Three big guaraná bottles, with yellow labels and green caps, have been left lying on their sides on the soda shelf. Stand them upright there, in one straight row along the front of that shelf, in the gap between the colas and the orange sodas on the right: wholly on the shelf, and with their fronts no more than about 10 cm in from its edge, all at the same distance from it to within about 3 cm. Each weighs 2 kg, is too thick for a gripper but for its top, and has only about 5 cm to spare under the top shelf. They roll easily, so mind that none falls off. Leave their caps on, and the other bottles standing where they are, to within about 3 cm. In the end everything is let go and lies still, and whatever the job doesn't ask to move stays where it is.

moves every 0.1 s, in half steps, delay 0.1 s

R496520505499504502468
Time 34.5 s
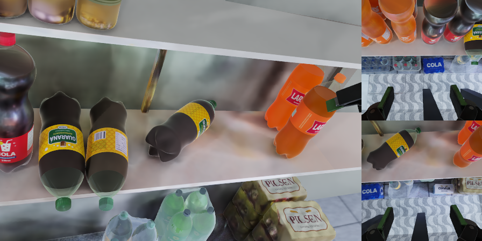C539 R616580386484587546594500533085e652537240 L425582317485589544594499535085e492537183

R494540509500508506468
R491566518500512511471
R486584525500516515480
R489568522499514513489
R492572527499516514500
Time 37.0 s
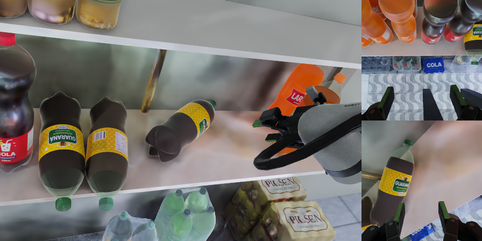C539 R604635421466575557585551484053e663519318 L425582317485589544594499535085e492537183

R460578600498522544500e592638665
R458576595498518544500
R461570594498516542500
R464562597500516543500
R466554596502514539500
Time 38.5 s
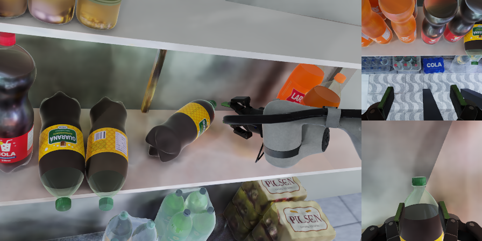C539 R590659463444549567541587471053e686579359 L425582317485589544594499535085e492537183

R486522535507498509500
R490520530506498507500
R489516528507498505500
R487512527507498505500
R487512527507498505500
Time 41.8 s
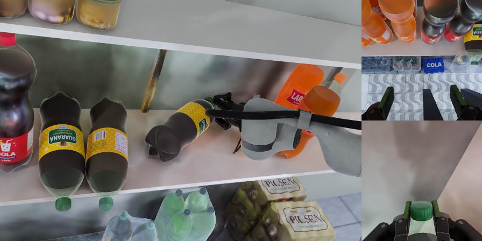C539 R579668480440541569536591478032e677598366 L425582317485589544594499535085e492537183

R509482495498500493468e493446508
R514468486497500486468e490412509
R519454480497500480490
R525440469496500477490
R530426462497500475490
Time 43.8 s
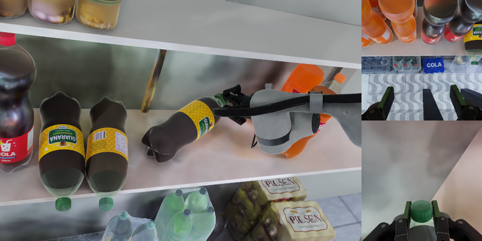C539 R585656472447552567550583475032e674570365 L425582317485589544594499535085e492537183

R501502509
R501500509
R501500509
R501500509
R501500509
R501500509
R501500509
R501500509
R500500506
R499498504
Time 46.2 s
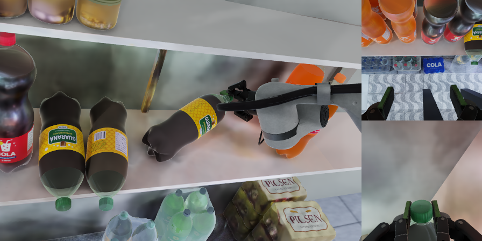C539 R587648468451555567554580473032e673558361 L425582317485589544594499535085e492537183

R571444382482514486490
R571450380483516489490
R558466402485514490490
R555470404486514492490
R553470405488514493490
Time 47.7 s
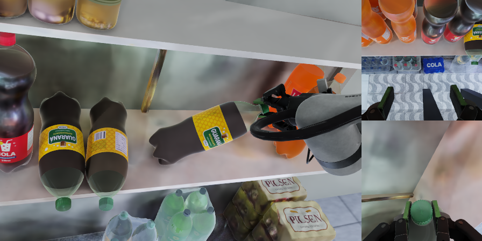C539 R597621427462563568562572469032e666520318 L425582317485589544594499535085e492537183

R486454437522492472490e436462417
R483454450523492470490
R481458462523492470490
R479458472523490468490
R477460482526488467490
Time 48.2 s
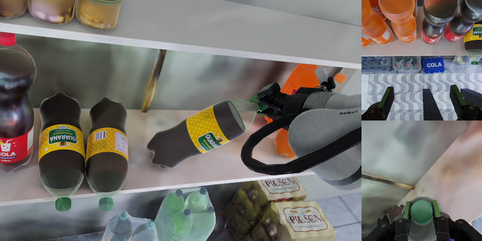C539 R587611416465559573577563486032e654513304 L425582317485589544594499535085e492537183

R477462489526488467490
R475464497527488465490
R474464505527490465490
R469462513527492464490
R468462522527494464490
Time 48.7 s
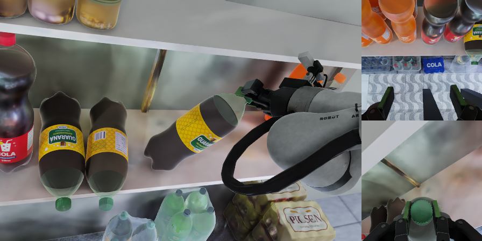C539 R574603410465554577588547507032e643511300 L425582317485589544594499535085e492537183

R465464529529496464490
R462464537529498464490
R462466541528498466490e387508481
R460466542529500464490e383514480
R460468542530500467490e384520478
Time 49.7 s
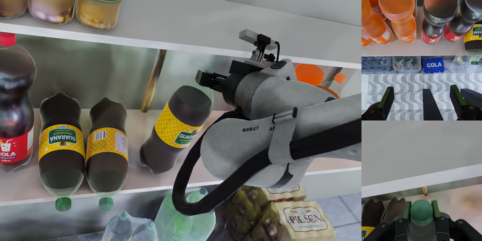C539 R547598410468546583595515529032e613513292 L425582317485589544594499535085e492537183

R519472538519512484490
R535472537516514487490
R540470540514516491490e442534440
R542470540514516493490e443536439
R541470542514516493490
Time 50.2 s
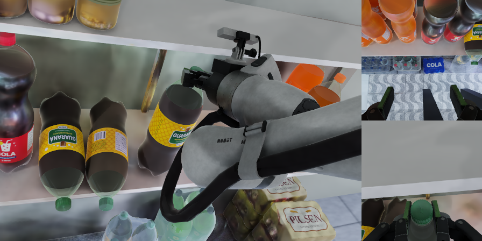C539 R540598410468544584594505533032e603516287 L425582317485589544594499535085e492537183

R544470541516516493490
R548468543515516495490
R552468542512516496490
R556468544512516498490
R558468544512516498490
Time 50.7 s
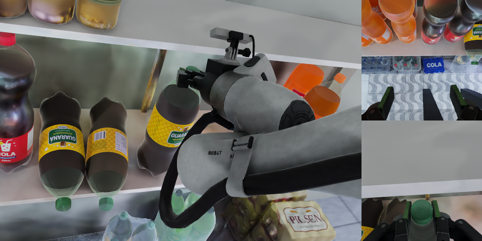C539 R537598409469543585594502533032e598519282 L425582317485589544594499535085e492537183

R558468544512514498490
R553468540512514498490
R538470530509510499490e488510487
R519470516508506501490
R499468504507500503490
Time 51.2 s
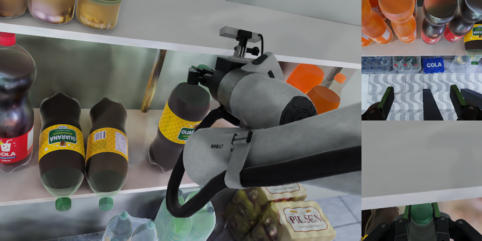C539 R546598415477542587597499526032e596521281 L425582317485589544594499535085e492537183

R482470497507498505490
R474472494506496507490
R474476494504496506490
R480480496504496506490
R491486501
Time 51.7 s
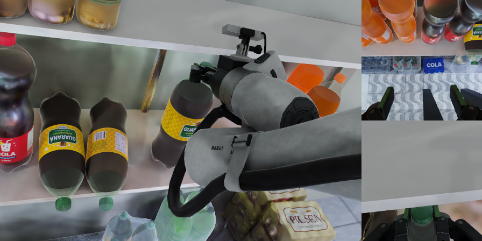C539 R545595415476540588596499526032e595522279 L425582317485589544594499535085e492537183

R502492505
R510500508
R510504506
R507506505
R504508501
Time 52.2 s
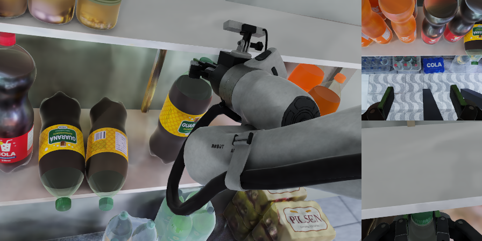C539 R544593415475538589596501526032e596521279 L425582317485589544594499535085e492537183

R500508500
R500506500
hold
hold
hold
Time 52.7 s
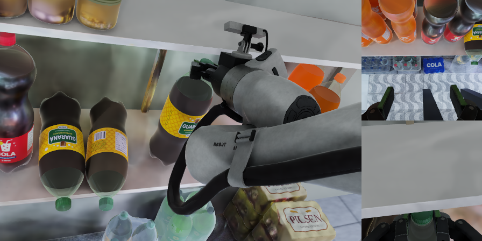C539 R545594415475539589596501527032e597520280 L425582317485589544594499535085e492537183

hold
R496500499
R496500499
hold
hold
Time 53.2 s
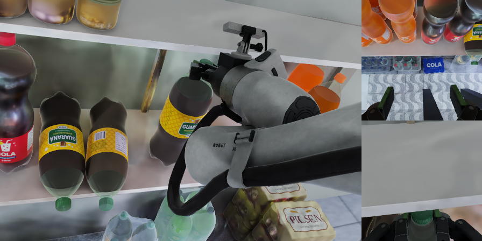C539 R545594415475539589596500527032e596520281 L425582317485589544594499535085e492537183

hold
hold
R501506503
R499516502
R499526502e476514501
R497532501e471516502
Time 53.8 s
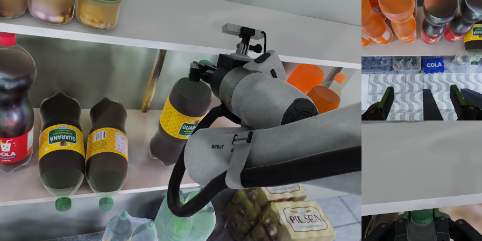C539 R545595415475539589596499527032e596521281 L425582317485589544594499535085e492537183

R500530500
R503528499
R502528494
R504530491e477518487
R503532488e481516482
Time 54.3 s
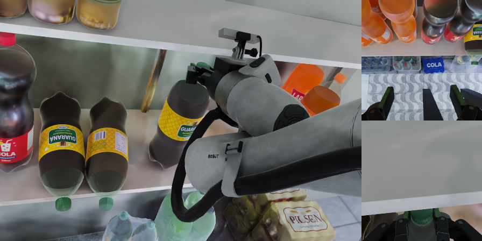C539 R544598417475537589596499527032e592523283 L425582317485589544594499535085e492537183

R504532484
R510534485494502500490
R511534483494502500490
R513536484492502499490
R512536485491502501490
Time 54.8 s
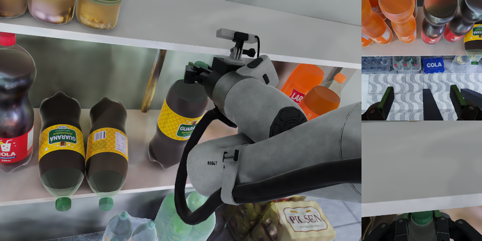C539 R543597417474536590596499528032e589525281 L425582317485589544594499535085e492537183

R512536485491502501537e491510484
R512536485491502501537e492510482
R514534486490502498537
R517542485487504495529
R515542484487504495521
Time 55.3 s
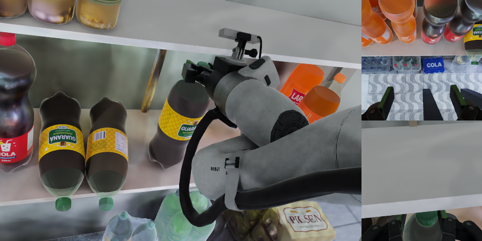C539 R543596417473533590596501528052e588526279 L425582317485589544594499535085e492537183

R511536487487502495512
R519530469485502494500
R525528448483504493500e537496439
R527530410478504491500e563502396
R527532382472504489500
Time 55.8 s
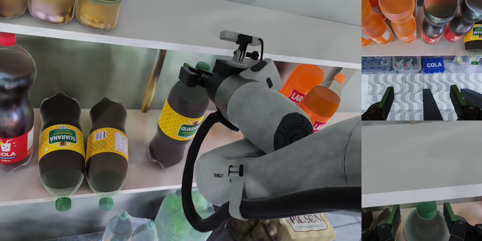C539 R543596413474535590596501528068e591527274 L425582317485589544594499535085e492537183

R519538348466504489500
R512542328461506485500
R494556319455506482500
R481564320454510480500
R466580336454512480500
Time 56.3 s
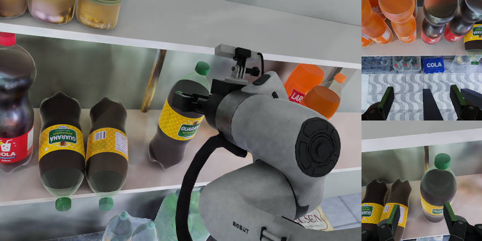C539 R539600386475554580596503528068e607533247 L425582317485589544594499535085e492537183

R452596354452514481500e532564435
R438620381452514481500e488522487
R425646397451512483500
R421672417453512483500
R420688432456510485500
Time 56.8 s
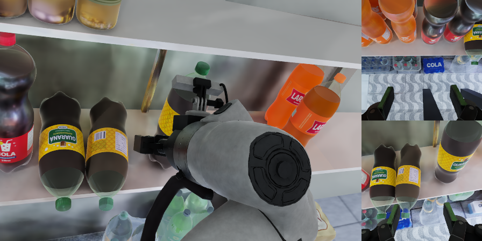C539 R526613361483571568598503522068e612546233 L425582317485589544594499535085e492537183

R428698448462508487500
R436700455465508490500
R451684466474506494500
R464668471482504497500
R478638474486502499500
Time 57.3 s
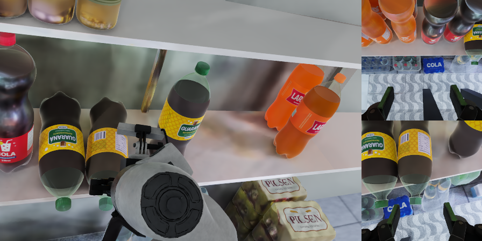C539 R514644355490579561599499517068e595549240 L425582317485589544594499535085e492537183

R487614478489500500500
R495578481490500498500
R499550480490500498500
R499532480490500498500
R498524478490500498500
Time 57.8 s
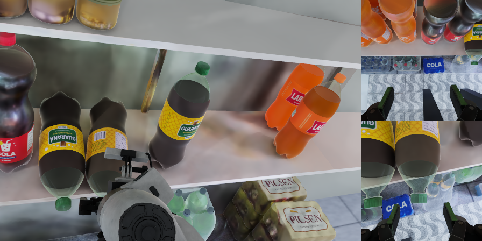C539 R512658355490579560599500517068e586554243 L425582317485589544594499535085e492537183

R501524477488500497500
R503524477488502497500
R504522480490502498500
R504516484491500496500
R503510488493500497500
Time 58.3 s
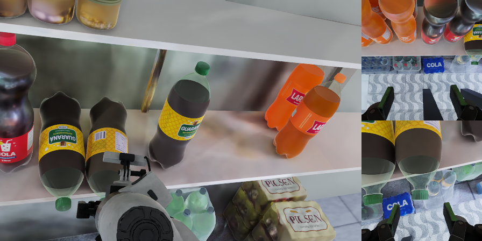C539 R512660353490580559599500516068e586554243 L425582317485589544594499535085e492537183

R503504493494500498500
R501500496
hold
hold
hold
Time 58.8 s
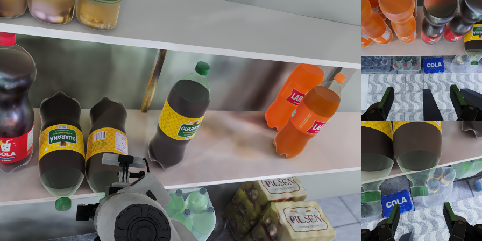C539 R512661353491582557599500516068e586554243 L425582317485589544594499535085e492537183

hold
hold
hold
hold
hold
R498514516502498501489
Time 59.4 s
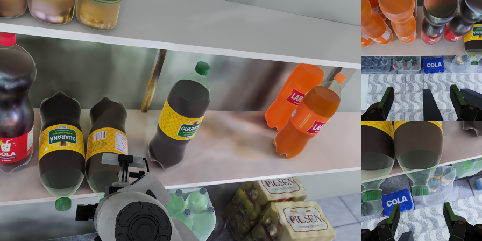C539 R512661352491582556599500516068e585553244 L425582317485589544594499535085e492537183

R495532530500498500489
R490546541502498501492
R484556545
R480552539
R480546533
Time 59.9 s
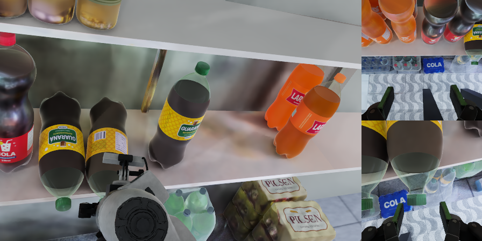C539 R512667357492583556599499516057e580554248 L425582317485589544594499535085e492537183

R482534525
R482526519
R485518511506498502460
R486512507506498502460
R490508504506498502460
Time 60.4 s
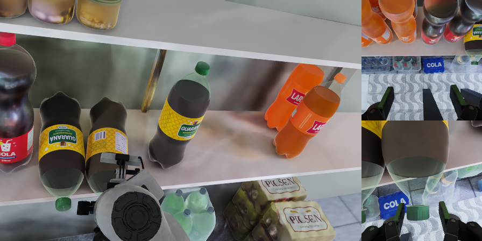C539 R511672361492583555599500516050e575555253 L425582317485589544594499535085e492537183

R491506505506498502460
R495506507506498500463
R497506507506498500468
R498486506506498500468
R498464506506498500468
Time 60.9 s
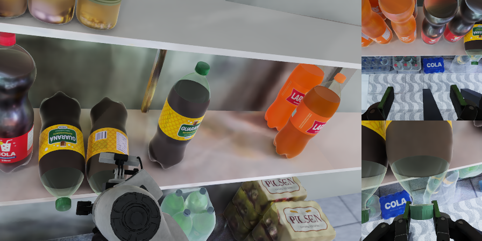C539 R510671360491583555599500516032e575555253 L425582317485589544594499535085e492537183

R499432504506498500490
R500400504506498500490
R500362506508498501490
R502336505510498502490
R507320505512498503490
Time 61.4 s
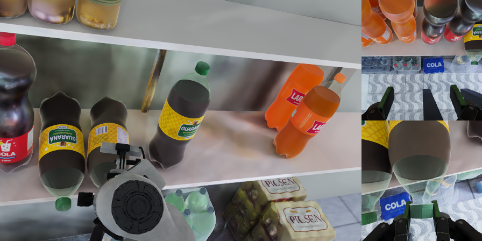C539 R510662362491582556599499516032e579553250 L425582317485589544594499535085e492537183

R510316502513498505490
R515316506515500506490
R519316512517500505490
R519316527524500505490
R513358527522500504490
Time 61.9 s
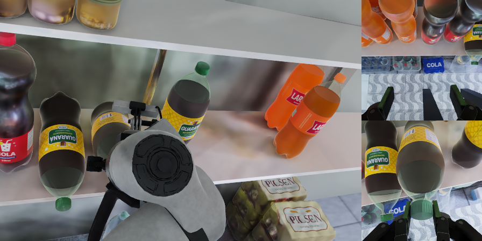C539 R511634364490579561599499517032e590548243 L425582317485589544594499535085e492537183

R515356538528500505490
R514358553535500505490
R516344569541500505490
R510368556536500506490
R509374564539500505490
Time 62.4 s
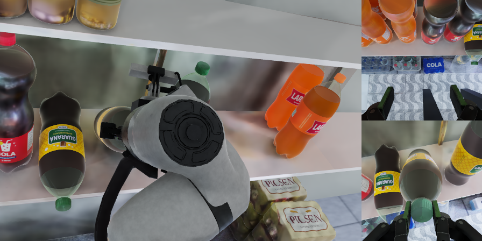C539 R513616371488572568599501516032e594548241 L425582317485589544594499535085e492537183

R505376573543498506490
R501378591547498506490
R500380603549498507490
R496390608547500506490
R491404600543500504490
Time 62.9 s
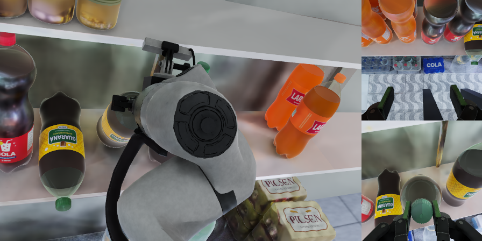C539 R514605383486561578599502516032e591551241 L425582317485589544594499535085e492537183

R488418579538498502490
R482428566532498500490
R482436555529498498490
R485440550526498500490
R486444546526498500490
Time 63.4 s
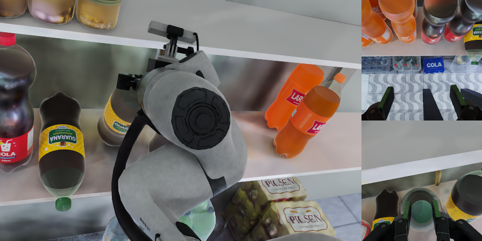C539 R514600395486551585599501516032e583554246 L425582317485589544594499535085e492537183

R488446541523498501490
R488450536522498500490
R489452534520498499490
R489454532519498501490
R491454533519498501490
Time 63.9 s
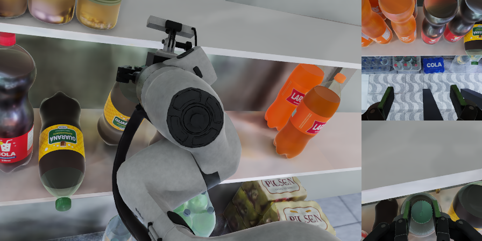C539 R513599400485546588599501516032e579555248 L425582317485589544594499535085e492537183

R491456529517498500490
R493458523515498500490
R493460517513498499490
R494460515513498499490
R495460513513498499490
